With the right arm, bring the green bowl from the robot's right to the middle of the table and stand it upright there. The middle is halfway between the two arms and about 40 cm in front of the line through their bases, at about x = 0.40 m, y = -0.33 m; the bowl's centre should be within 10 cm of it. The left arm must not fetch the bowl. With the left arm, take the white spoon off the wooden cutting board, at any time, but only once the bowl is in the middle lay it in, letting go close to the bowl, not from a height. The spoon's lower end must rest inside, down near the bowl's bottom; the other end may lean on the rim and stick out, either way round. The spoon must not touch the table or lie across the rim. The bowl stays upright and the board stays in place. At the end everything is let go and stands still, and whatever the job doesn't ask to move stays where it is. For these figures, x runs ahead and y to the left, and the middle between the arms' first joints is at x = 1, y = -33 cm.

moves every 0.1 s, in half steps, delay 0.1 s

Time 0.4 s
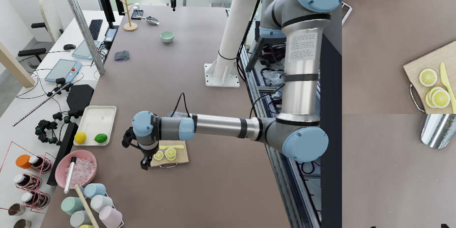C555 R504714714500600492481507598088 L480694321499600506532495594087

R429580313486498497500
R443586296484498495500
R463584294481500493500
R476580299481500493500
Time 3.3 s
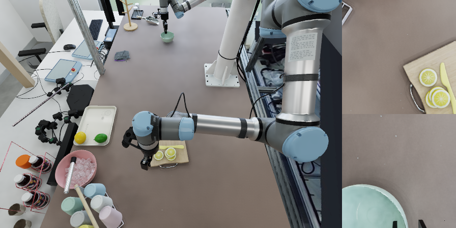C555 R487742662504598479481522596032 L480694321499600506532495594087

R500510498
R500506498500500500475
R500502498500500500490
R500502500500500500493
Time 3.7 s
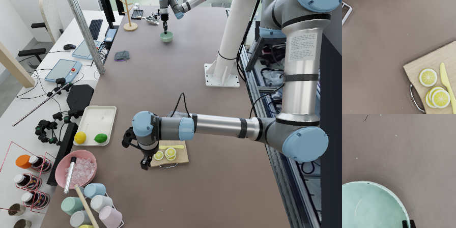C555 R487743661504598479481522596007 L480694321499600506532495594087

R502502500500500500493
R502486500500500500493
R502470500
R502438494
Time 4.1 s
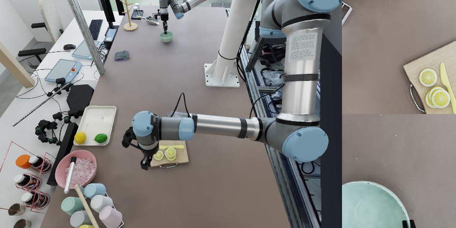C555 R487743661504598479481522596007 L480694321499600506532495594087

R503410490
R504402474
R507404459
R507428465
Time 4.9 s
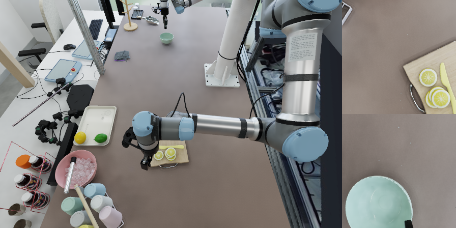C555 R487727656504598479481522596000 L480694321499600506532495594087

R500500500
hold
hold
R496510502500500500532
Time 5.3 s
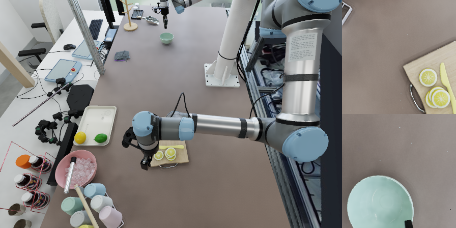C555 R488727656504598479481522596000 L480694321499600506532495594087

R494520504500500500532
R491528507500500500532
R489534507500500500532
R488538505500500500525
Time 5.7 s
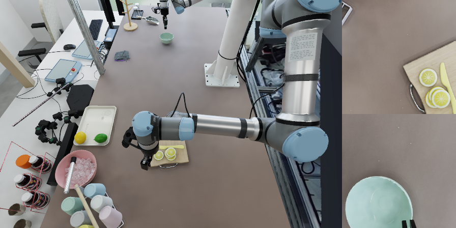C555 R487728656504598478481522596015 L480694321499600506532495594087

R490540505500500500510
R492540503
R494540500
R494542498
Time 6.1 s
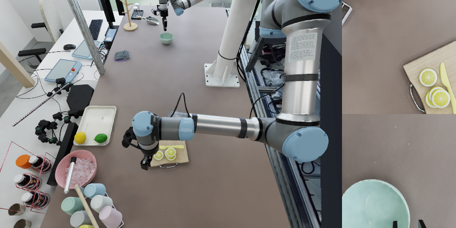C555 R486733657504598478481522596032 L480694321499600506532495594087

R496542498
R496542496
R498542496
R498542494
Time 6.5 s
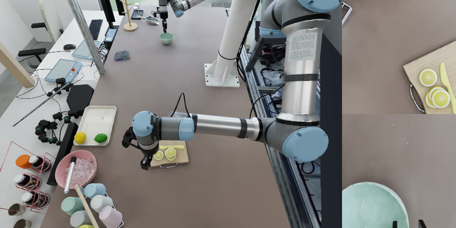C555 R485737657504598478481522596032 L480694321499600506532495594087

R500542494
R500538494
R500536494
R500530496500500500468
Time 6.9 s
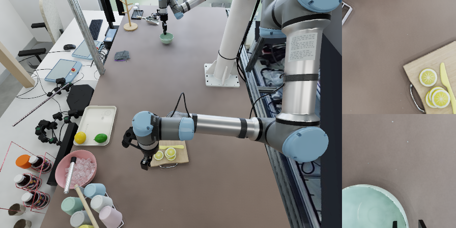C555 R485741656504598478481522596032 L480694321499600506532495594087

R500526496500500500468
R500518498500500500468
R500514498
R500510498500500500475
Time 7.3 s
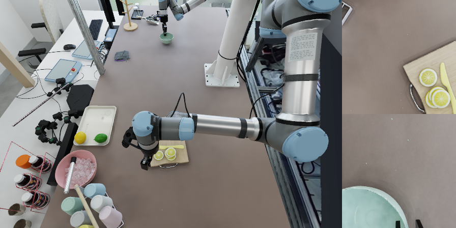C555 R485744656504598478481522596017 L480694321499600506532495594087

R500506500500500500490
R500506500500500500493
R500506500500500500493
R500490500500500500493
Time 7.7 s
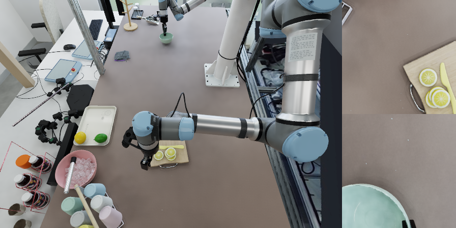C555 R485744655504597478481522596007 L480694321499600506532495594087

R500474500
R502442494
R501414490
R504406474
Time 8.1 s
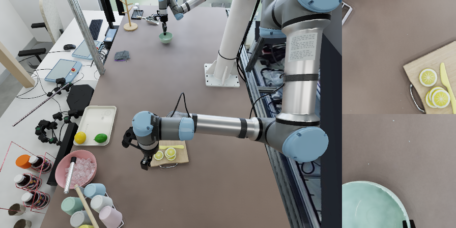C555 R485741655504598478481522596006 L480694321499600506532495594087

R507406461
R507430465
R506454475
R503476486
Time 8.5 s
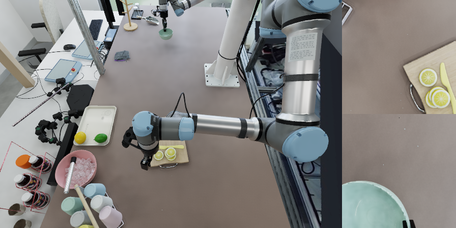C555 R486731651504598478481522596006 L480694321499600506532495594087

R502490494
R500496498
hold
hold
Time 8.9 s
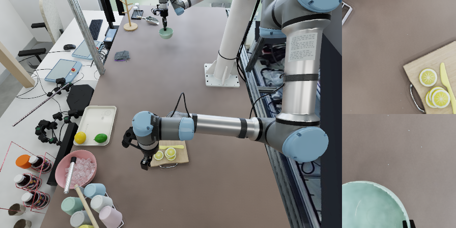C555 R486728650504598478481522596006 L480694321499600506532495594087

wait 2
R494508476502500500494
R482524405504498498494
R473546297508498497494
R479564173508496499494
R486554208506498500494
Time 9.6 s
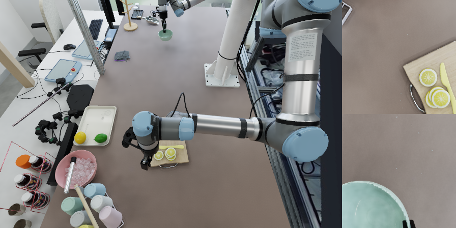C555 R484731640505598480481521596006 L480694321499600506532495594087

R498540275
R525538217
R526528283
R559530186
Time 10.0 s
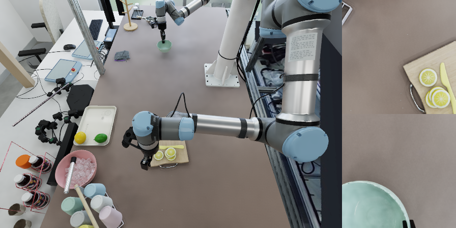C555 R483736607505598482480519596006 L480694321499600506532495594087

R554520249
R587514190496500500494
R573508263
R593500244494502500494
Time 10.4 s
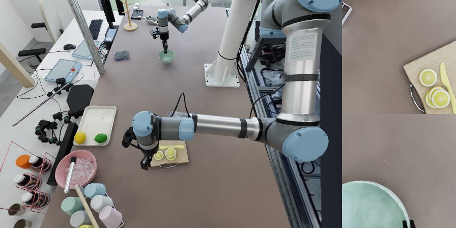C555 R490739574505598481480519596006 L480694321499600506532495594087

R573498313
R567496338
R547496392
R530498431
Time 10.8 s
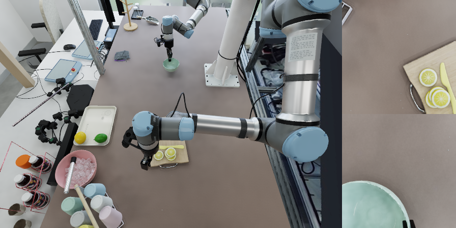C555 R499739549505598479481521596006 L480694321499600506532495594087

R519498460
R510500479
R507500489
R503500494
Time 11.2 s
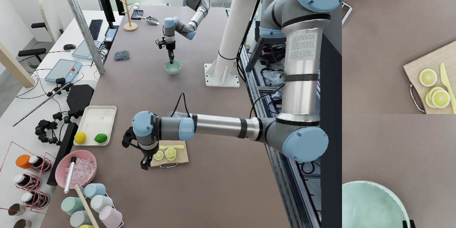C555 R501739543505598479481522596006 L480694321499600506532495594087

R502500496
hold
hold
hold
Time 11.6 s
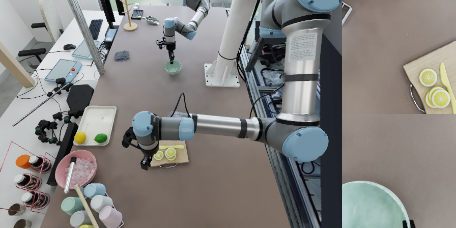C555 R502739542505598479481521596006 L480694321499600506532495594087

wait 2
R500508502
R500514502
R500522502
R500526502
R500526502498500500524
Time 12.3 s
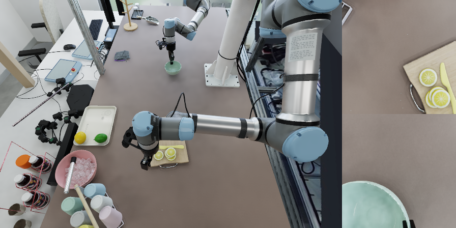C555 R502740542505598479481521596006 L480694321499600506532495594087

R500522502498500500524
R500516502500500500524
R502512502500500500524
R502508502500500500520
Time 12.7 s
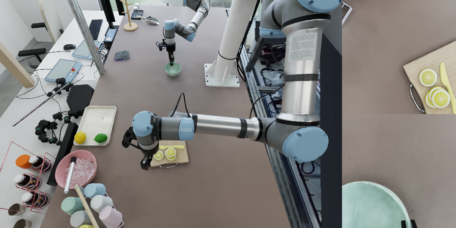C555 R502743542504598478481522596017 L480694321499600506532495594087

R502504502500500500505
R500486506
R499470510
R498440520
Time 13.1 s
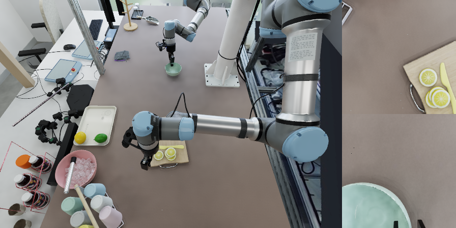C555 R502743542505598479481522596030 L480694321499600506532495594087

R496414530
R497390560
R499374586
R502372616500500500540
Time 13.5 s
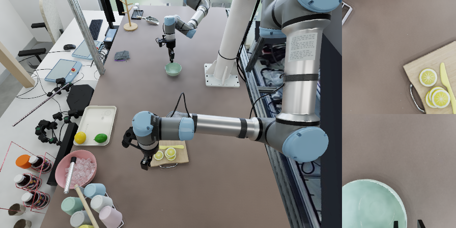C555 R502734546505598479481522596030 L480694321499600506532495594087

R505374636500500500540
R505404612500500500540
R506408618500500500540
R506408626500500500540
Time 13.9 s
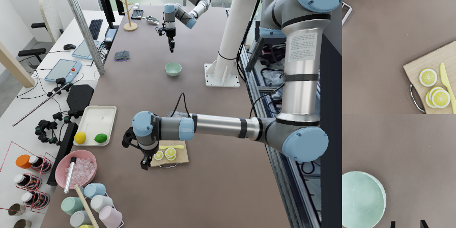C555 R502720560505598479481522596045 L480694321499600506532495594087

R507400640500500500535
R508394652500500500521
R508416618500500500518
R507424606500500500514
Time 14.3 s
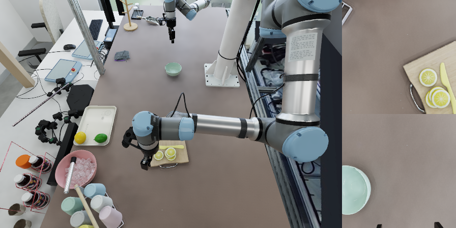C555 R502709575505598479481522596078 L480694321499600506532495594087

R506432594498500500506
R504450570
R504464548
R502480528
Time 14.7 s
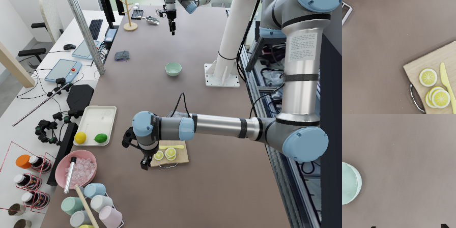C555 R503701587505598479481522596087 L480694321499600506532495594087

R501488514
R501494508
R500496504
R500496502
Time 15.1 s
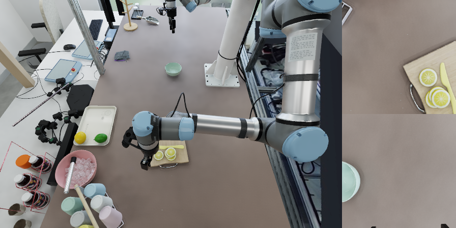C555 R503699589505597478481522596087 L480694321499600506532495594087

hold
hold
hold
hold
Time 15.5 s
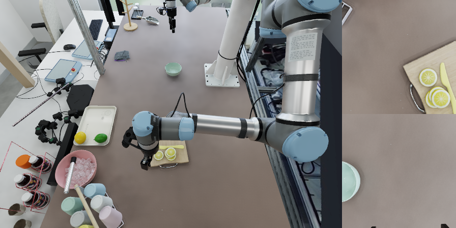C555 R503699590505597478481522596087 L480694321499600506532495594087

hold
L500504504
L499512514498498498500
L499526532496496498500
L498542552494492497500
L498558574492490497500
L500572596490488497500
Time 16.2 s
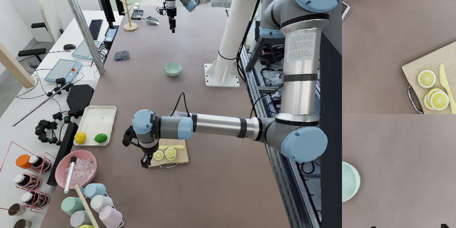C555 R503699589505597478481522596087 L479697325500600504531496595087

L506586618488486497500
L511596636488482497500
L520604651490480499500
L530608664492480501500
